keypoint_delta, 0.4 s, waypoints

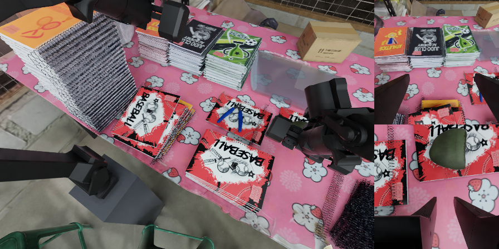R 301 436 197, 23 91 34, 84 0 -55, 23. L -58 218 411, 41 62 66, 85 -1 -52, 86. Camera 516, -1 85 52, 100 1 0

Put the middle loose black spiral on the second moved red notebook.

R572520372504499500507500489 L500500500500500500500500500
